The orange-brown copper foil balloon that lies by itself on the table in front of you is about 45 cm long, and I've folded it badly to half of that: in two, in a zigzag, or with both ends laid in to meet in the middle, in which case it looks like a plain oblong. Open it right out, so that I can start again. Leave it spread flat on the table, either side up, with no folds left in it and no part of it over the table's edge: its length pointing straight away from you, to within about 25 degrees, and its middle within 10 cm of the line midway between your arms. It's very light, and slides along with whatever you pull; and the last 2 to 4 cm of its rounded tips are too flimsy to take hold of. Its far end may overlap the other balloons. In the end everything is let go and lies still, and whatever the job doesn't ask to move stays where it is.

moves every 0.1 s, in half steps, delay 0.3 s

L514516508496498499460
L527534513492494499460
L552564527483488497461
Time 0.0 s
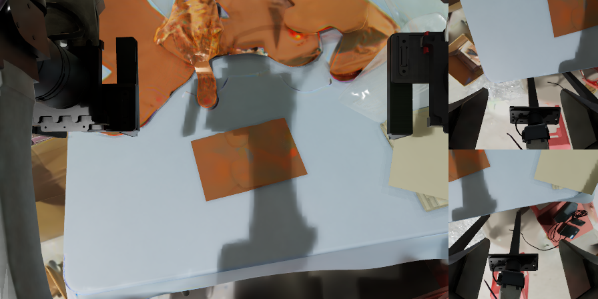C559 R554603318503589546600500494087 L455604324501589546600500497087

L566588537477482498484
L574604549473476499491
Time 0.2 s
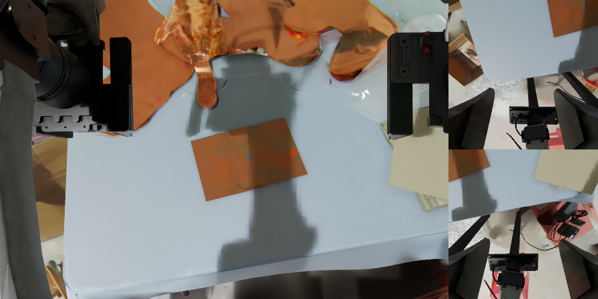C559 R554603318503589546600500494087 L456605324502589545600499497060

L577612553473472499500
L577612555473468499500
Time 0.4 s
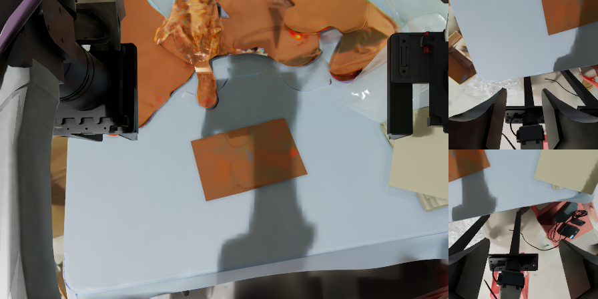C559 R554603318503589546600500494087 L461610325503591541600498497037

L579612553473466499500
L581612552473466499500
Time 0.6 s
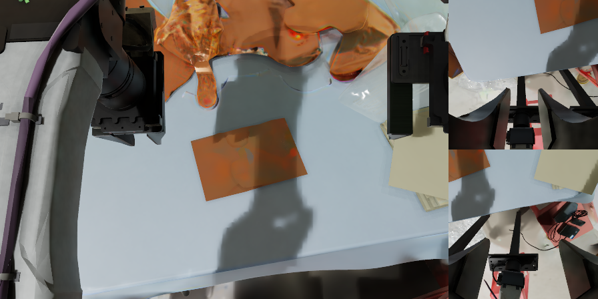C559 R554603318503589546600500494087 L468618329503595532600497500033

L582612550473468499500
L582608548474468501500
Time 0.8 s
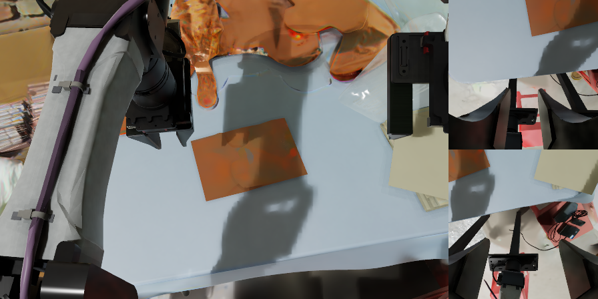C559 R554603318503589546600500494087 L475627333502597524600497505033

L585602552476468500500
L575588543480472500500
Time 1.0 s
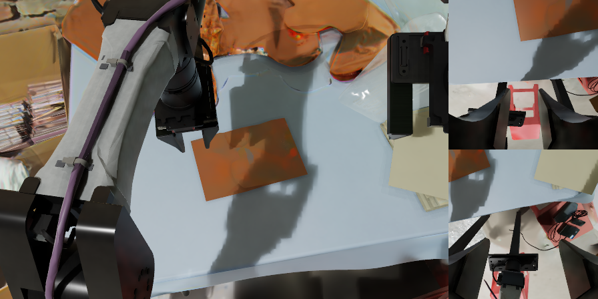C559 R554603318503589546600500494087 L482637336501599516599497511033

L565580533482476499500
L551572521487482498500
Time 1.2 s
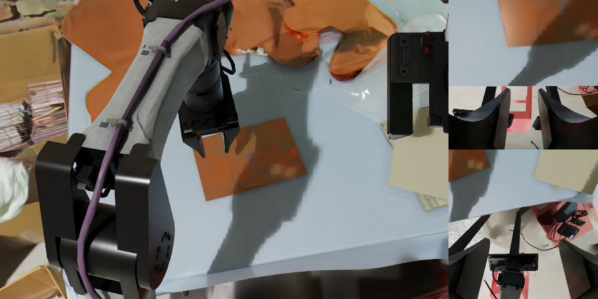C559 R554603318503589546600500494087 L488647340500600508598499518033

L544570518493488497500
L539566511495492497500
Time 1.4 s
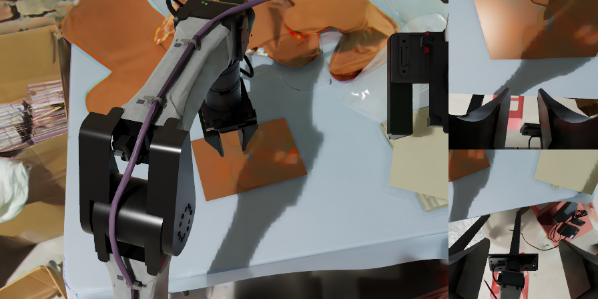C559 R554603318503589546600500494087 L494655345499600503597500523033

L534564508495496497500
L524548500494496499500
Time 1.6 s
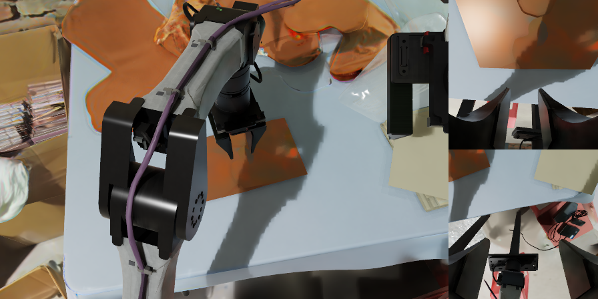C559 R554603318503589546600500494087 L497661347499600501596501527033

L515534491492498499500
L507522484492498499500
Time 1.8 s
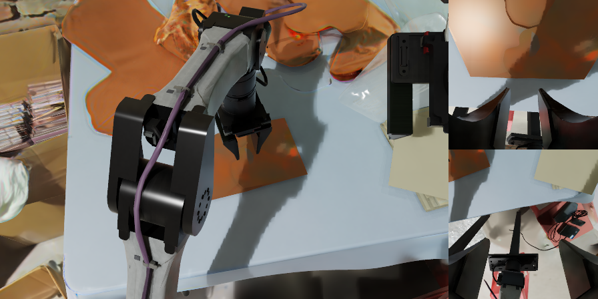C559 R554603318503589546600500494087 L500665349499600502596500528033

L505518483492498499500
L505516481490498500500
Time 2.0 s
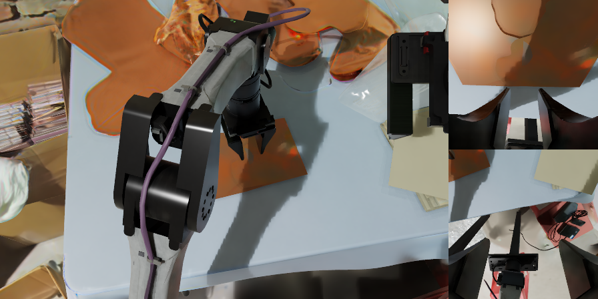C559 R554603318503589546600500494087 L502668350500600503596500528033

L505512481490498500500
L505512481490498500500
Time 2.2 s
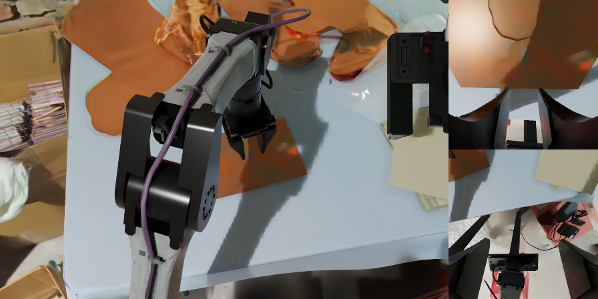C559 R554603318503589546600500494087 L502669351500600503596499528033

L503510483492500499500
L499508484492500501500
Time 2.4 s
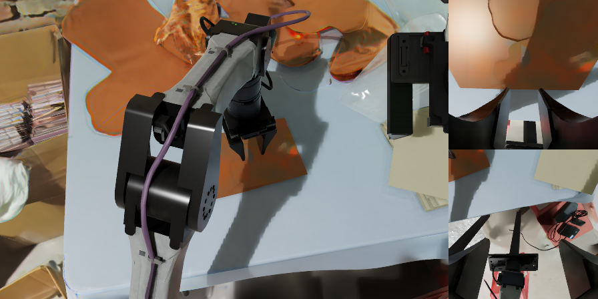C559 R554603318503589546600500494087 L502669351500600503596499529033

L498504488494500501500
L496502491
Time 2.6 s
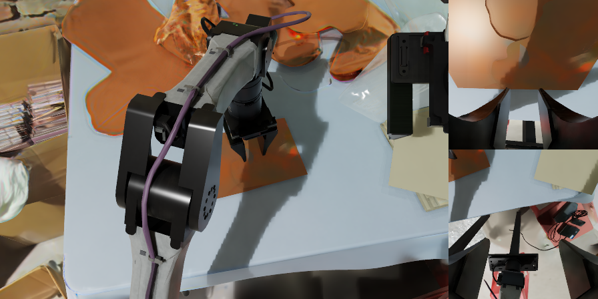C559 R554603318503589546600500494087 L503670350500600502596499529033

L497500492
L497498494
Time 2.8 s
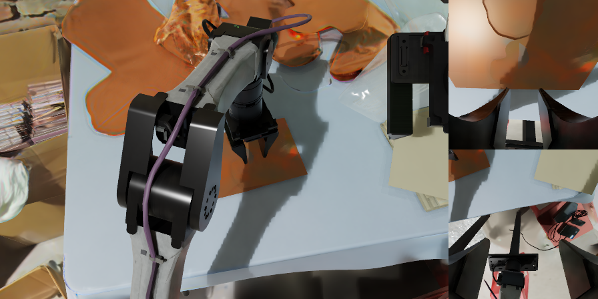C559 R554603318503589546600500494087 L503670350500600501596499529033

L497498496
hold
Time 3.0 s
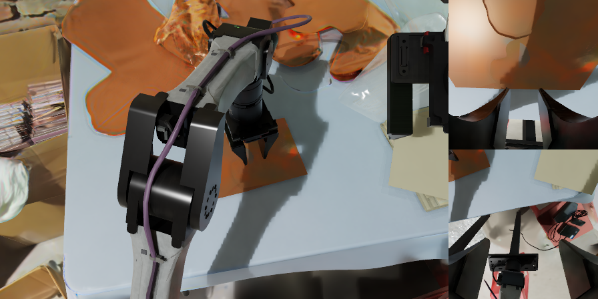C559 R554603318503589546600500494087 L503671349500600500596500529033

hold
hold
